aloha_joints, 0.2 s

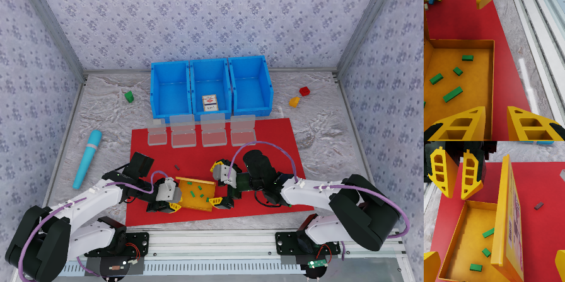R joints 45 76 23 21 -35 -26, 166 -6 92, 9 89 -44, 99 -5 9, 94. L joints -28 63 23 -29 48 62, 116 110 61, -12 -77 -63, -99 14 2, 18. Camera -169 -5 950, 50 0 -86, -1 -100 -1
[-0.488, 1.095, 0.395, -0.504, 0.834, 1.084, 0.19, 0.779, 1.333, 0.395, 0.375, -0.606, -0.448, 1.00]

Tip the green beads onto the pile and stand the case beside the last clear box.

[-0.488, 1.092, 0.407, -0.516, 0.841, 1.093, 0.21, 0.777, 1.325, 0.395, 0.405, -0.626, -0.438, 1.00]
